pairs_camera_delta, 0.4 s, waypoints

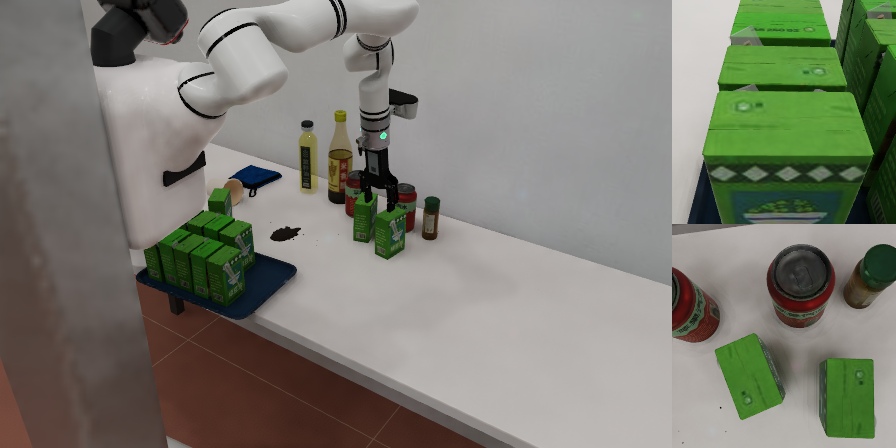R 93 -50 1345, 9 81 58, 73 34 -59, 55. L -365 71 1409, 63 78 5, -49 44 -75, 0. Camera 788, 0 -86 -51

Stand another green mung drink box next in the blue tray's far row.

R: position x=+25 y=+24 z=+49 rotation rx=+0.2 ry=-0.2 rz=+0.3 grip=+1 | L: position x=+0 y=+0 z=+0 rotation rx=+0.0 ry=-0.1 rz=+0.0
